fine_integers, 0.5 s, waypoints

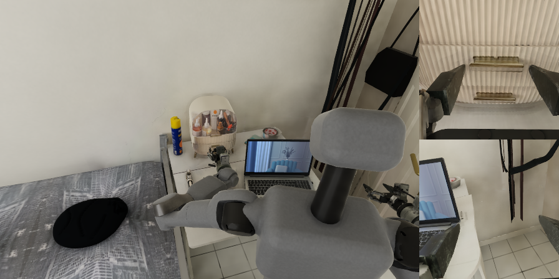R 416 -338 215, 92 25 -29, 25 -97 -3, 88. L 649 398 102, 92 36 -17, 37 -93 0, 71. Camera -441 213 1046, 77 16 -62, 20 -98 0
41601,-33796,21530,-23791,-2769,-17500,8820,64891,39751,10198,-21984,-4208,-18443,7075

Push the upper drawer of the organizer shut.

41601,-33796,21531,-23791,-2769,-17500,8820,63380,39242,13857,-22037,-4160,-18430,7660
